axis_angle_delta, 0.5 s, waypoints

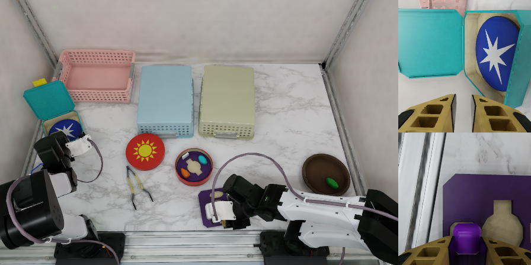R 81 -95 28, 3 45 -89, 98 16 12, 24. L 330 442 94, 84 35 -42, -39 -16 -91, 13. Camera -170 -2 969, 51 -2 -86, -1 -100 1

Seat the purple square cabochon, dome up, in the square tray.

right position: -0.3 -0.2 -0.4; rotation: -0.80 0.39 0.45 1.2; gripper: 0.0
left position: 0.0 0.0 0.0; gripper: 1.3
